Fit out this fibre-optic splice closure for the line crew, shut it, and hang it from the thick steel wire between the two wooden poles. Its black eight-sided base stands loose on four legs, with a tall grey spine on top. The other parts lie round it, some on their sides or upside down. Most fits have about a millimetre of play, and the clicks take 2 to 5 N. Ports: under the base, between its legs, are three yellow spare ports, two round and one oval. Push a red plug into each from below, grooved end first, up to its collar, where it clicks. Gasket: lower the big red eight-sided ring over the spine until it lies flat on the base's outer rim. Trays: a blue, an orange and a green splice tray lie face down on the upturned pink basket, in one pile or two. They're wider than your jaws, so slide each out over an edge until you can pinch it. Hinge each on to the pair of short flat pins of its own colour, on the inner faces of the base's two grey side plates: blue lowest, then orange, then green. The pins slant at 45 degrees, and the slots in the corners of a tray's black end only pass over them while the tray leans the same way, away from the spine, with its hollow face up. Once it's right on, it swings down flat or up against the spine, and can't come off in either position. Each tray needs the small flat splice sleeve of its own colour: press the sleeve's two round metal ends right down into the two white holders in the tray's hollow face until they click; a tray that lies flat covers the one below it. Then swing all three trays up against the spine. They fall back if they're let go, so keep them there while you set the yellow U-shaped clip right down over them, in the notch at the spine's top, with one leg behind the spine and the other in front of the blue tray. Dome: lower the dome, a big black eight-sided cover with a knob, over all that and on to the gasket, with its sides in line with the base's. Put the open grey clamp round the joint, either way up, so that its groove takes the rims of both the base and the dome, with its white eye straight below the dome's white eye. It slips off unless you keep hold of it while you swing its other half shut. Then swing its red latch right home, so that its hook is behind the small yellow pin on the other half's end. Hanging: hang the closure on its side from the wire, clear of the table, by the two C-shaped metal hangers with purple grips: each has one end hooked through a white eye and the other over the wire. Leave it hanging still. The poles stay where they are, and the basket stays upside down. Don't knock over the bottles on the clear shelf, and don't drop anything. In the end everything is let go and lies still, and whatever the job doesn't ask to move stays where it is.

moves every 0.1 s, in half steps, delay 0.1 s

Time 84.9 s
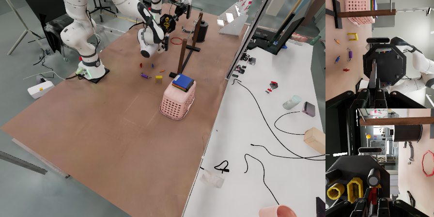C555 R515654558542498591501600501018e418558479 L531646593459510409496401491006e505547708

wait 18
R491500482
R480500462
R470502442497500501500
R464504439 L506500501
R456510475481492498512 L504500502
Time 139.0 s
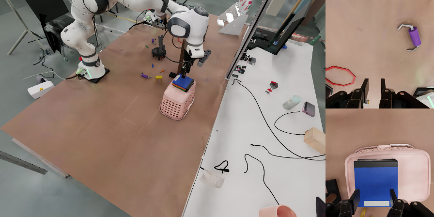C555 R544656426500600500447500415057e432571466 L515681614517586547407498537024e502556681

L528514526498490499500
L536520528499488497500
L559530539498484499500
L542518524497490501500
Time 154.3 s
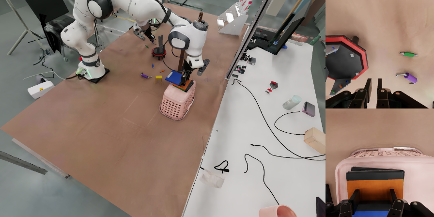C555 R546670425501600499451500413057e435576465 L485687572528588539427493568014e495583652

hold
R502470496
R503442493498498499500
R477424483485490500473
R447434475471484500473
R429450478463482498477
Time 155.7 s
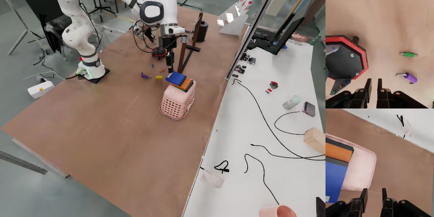C555 R518638413514583447479450416030e399550478 L485687572528588539427493568014e495583652

R462488502464480496500
R472496509466482497500
R477502516467482496500
R485512524465482495500
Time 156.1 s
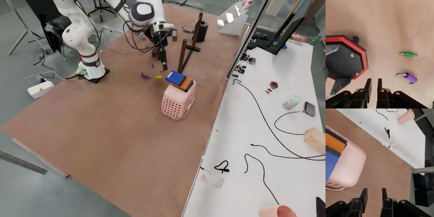C555 R511636414525567430489431429030e388547481 L485687572528588539427493568014e495583652

R487520527465482495500
R497530539464482496500
R505534542464482496500
R511542547467484496500
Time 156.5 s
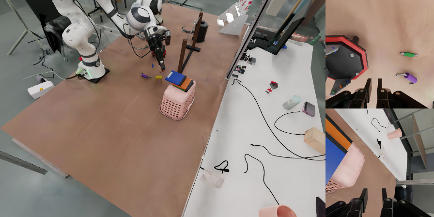C555 R510641422537548420497415447030e387547484 L485687572528588539427493568014e495583652

R515546544471486495500
R515532534478490496500
R517532534478490496500
R517536539476488495500
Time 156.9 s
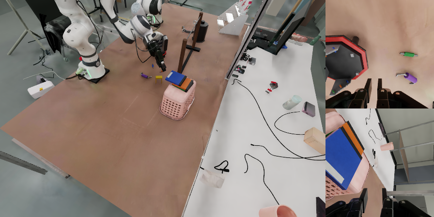C555 R512650431546531417500407464030e395548485 L485687572528588539427493568014e495583652

R515542543478488496500
R516542541478490496500
R518534537478490496500
R518538537478490496500
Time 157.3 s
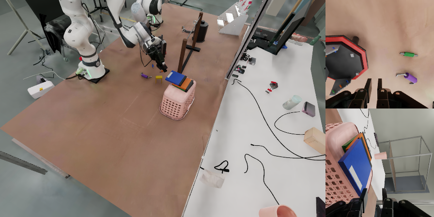C555 R515658440554517418500402480030e406552486 L485687572528588539427493568014e495583652

R511522523486494498500
R511512514490496498500
R511510514489494499500
R509520519487494499500
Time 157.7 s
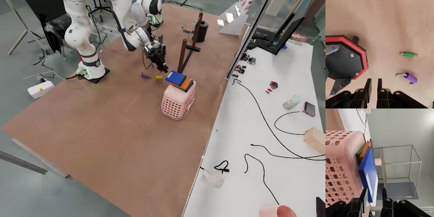C555 R517663446559508420500400490030e415556488 L485687572528588539427493568014e495583652

R508518517490496498500
R508508511494498499500
R507506508494498499500
R506508507494498499500
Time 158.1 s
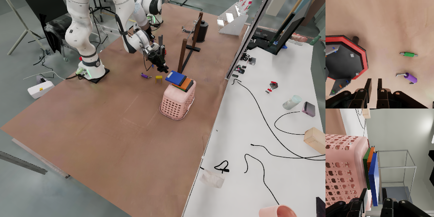C555 R518667449562503421500400496030e420559489 L485687572528588539427493568014e495583652

R507510510495498497500
R507508508495498497500
R506504505
R504502502
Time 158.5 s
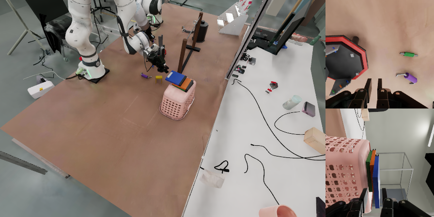C555 R518669451563500423500400500030e423561490 L485687572528588539427493568014e495583652

R503498499
R504496497
hold
hold
hold
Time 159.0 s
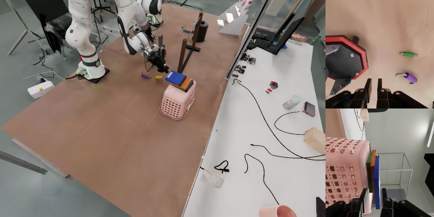C555 R519669451564499423499400500030e424562490 L485687572528588539427493568014e495583653

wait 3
R506500492 L511496527497496501500
R513500486 L526492554495492502500
R519502482 L531490570494492504500
R518502484 L528490568494492504500
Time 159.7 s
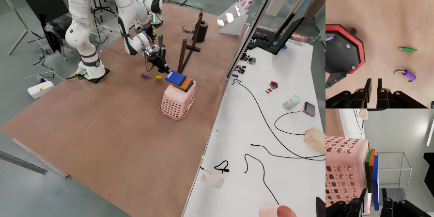C555 R520668449563499422499400500030e424562489 L489686579527588538425494566014e497577657

R516502485 L522496566494492504500
R514500484 L523494564494492504500
R516502485 L528490564492492503500
R517502483 L525490565492492503500
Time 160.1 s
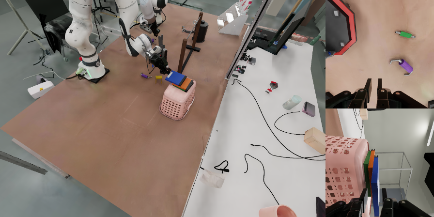C555 R523668446563499422499400500030e425563488 L495684592523591536421496562014e500564670

R516502485 L522494566494492504500
R511502490 L525494565494492504500
R508502493 L527492561495492502500
R506500496 L524490562495492502500
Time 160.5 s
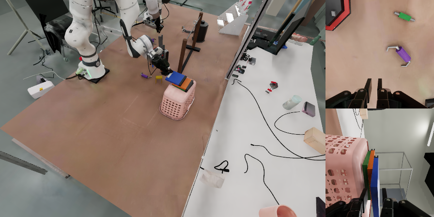C555 R525669443563499422499400500030e426564487 L501683605520592533418497557014e500555683

R506500496499498502470 L523490564494492504500
R504500500499498502470 L526492563492492503500
R502502501500498500473 L528492564492494503500
R502502501502500501483 L524492562494494504500
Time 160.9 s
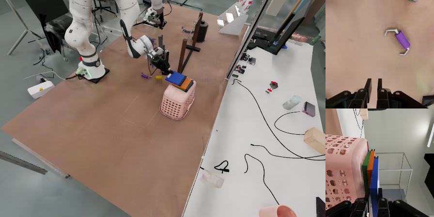C555 R526668442563499422500400501014e426564487 L507681618517594530414499552014e496549697

R502502501502500501488 L524490562494492504500
R500502500500500500488 L527492561494492504500
R499502502500500500488 L527492561492492503500
L526490563492492503500
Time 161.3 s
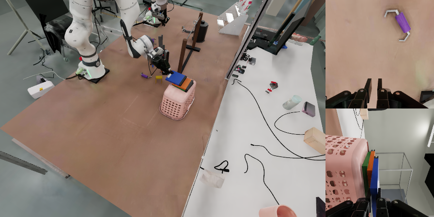C555 R526668442563499422500400501012e426564487 L512679631514595527412500547014e489546710

L525490560495494502500
L513494535
L502498505
R488474507 L495502491
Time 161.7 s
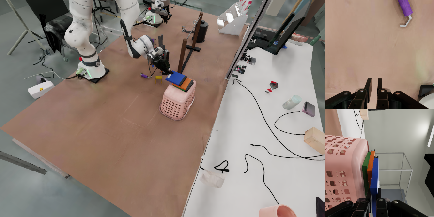C555 R526668442563499422500400501012e426563487 L517677641512596524410500543014e484546721

R478448514 L498500495
R471436533490494507490
R473446549482490514490
R479470545484492510490
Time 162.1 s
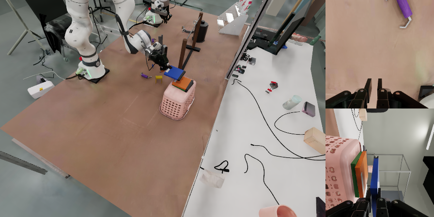C555 R522660448565499424504400504012e418558488 L517677641512596524410500544014e484546721

R482470547480492510490
R483470551475490515490
R482474547482490511490
R482472547482490511490
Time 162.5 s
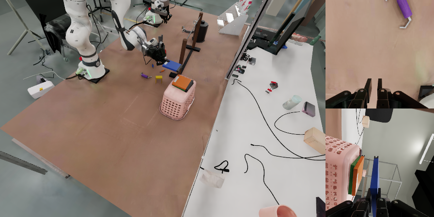C555 R518656459571495430512403519012e413555491 L517677640512596524410500544014e484546720

R483470551477490516490
R483474550481490513490
R480472548480492510490
R482472549476490513490
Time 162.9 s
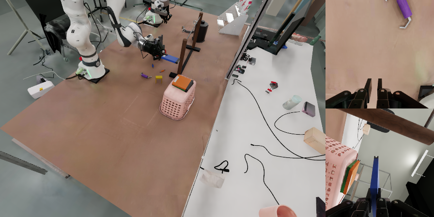C555 R515652469577494436520408533012e406552493 L516677640512596524410500544014e484546720

R483476550482490511490
R480472548482490511490
R481472551477490516490
R485474551481490513490
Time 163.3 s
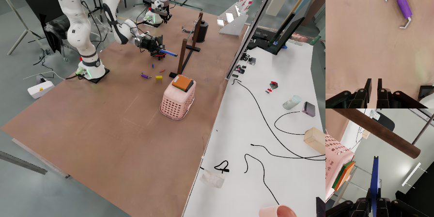C555 R511648478581493442526415546012e400550494 L516677640512596524410500544014e484546720

R482474547482492511490
R483474551478490514490
R483476550482490511490
R479472545481492513490
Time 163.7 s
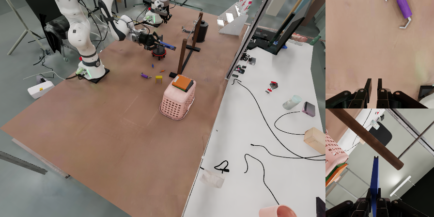C555 R508644491587493451530428562012e391548495 L516677640512596524410500544014e484546720

R481474551477492516490
R483476550483492512490
R480474548482492511490
R481476551477490516490
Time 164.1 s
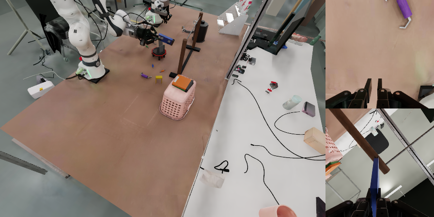C555 R504640502590496457532440574012e381547495 L516677640512596524410500544014e485546720

R483476550482490514490
R482472547483492512490
R481476551477490516490
R482478549482490511490
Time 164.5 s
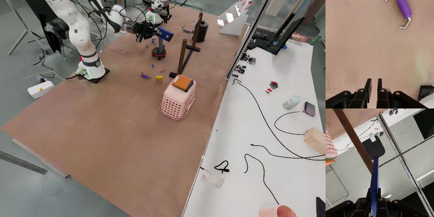C555 R500636512594500465532456584012e371547493 L516677640512596524410500544014e484546720

R482472549482490511490
R481478551475490515490
R484478548482492514490
R482474547481492513490
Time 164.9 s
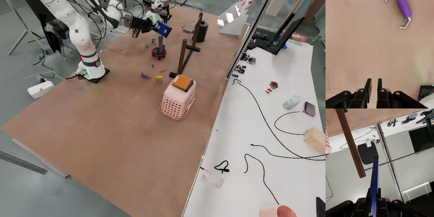C555 R497634522596505472529471591012e364547491 L516677640512596524410500544014e484546720

R483482551475490517490
R486482544483492512490
R484482543483492512490
R483492550475488517490
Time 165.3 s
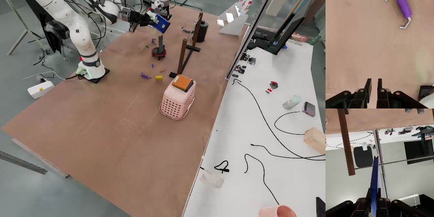C555 R493630533597512478524488596012e357548489 L516677640512596524410500544014e484546720

R478490567470486521490
R478492561471486520490
R482504553470486521490
R483508551471486520490
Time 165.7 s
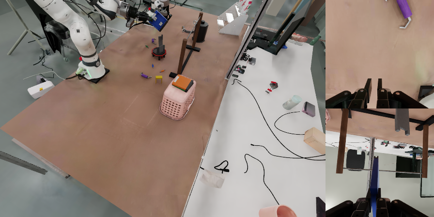C555 R488630546596522485513512598012e355549488 L516677640512596524410500544014e484546720

R483514550470486521490
R486522549470486521490
R489528543472486522490e533492504
R489532541471486520490
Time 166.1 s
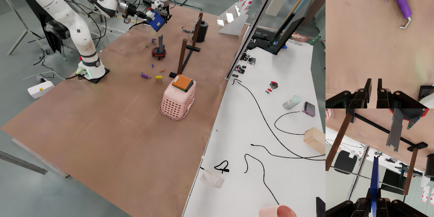C555 R484635556593535489499534594012e358548489 L516677640512596524410500544014e484546720

R489542537471486520490
R492546532471488520490
R493554530470486521490
R493556530470486521490
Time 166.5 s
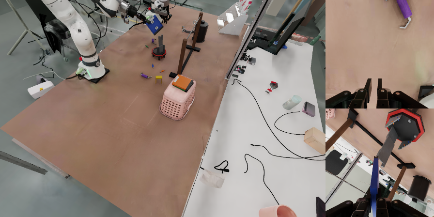C555 R482646563588546490482552584012e367547492 L516677640512596524410500544014e484546720

R494560526473486520490
R494560526473486520490
R498534514483492512490
R499532517482492511490
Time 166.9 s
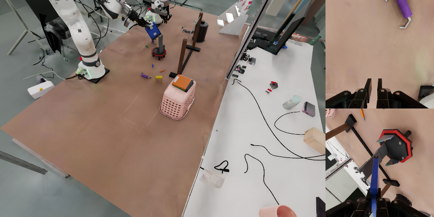C555 R480659568581557489466563570012e378547497 L516677640512596524410500544014e484546720

R495542520474488514490
R497540516483494512490
R505532513487494509490
R505528509484490510490
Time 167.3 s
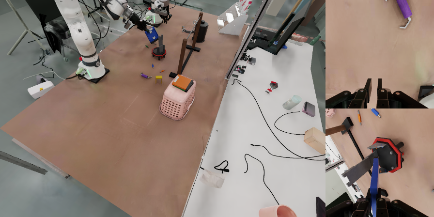C555 R478667571577563485456568558012e386549502 L516677640512596524410500544014e484546720

R500544509483492512490
R507526510490496507490
R512510499495498502490
R512508493
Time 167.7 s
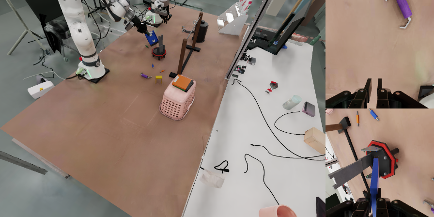C555 R478675573573566483448569550012e392550505 L516677640512596524410500544014e484546720

R516514490
R514512493
R512506497498498499490
R512504497
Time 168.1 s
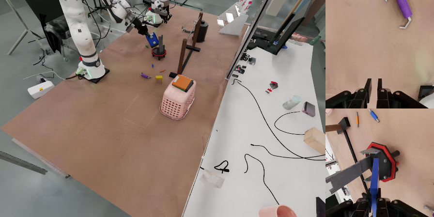C555 R480678571573567483448570549012e395551506 L516677640512596524410500544014e484546720

R513508495
R514508493
R510502498
R506498501
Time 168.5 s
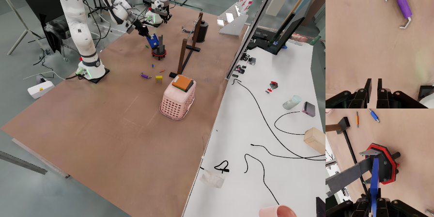C555 R481680570573567483447570548012e396551506 L516677640512596524410500544014e484546720

R505494503
R504496500
R504496500
R504496500
R504496500
R502496501
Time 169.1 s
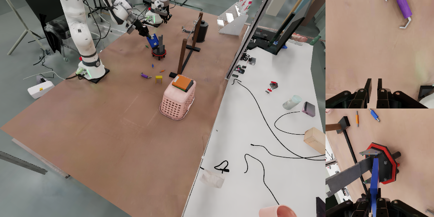C555 R482680570573566483448570548012e397552506 L516677640512596524410500544014e484546720

hold
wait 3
R506506496
R512514493
R516520490
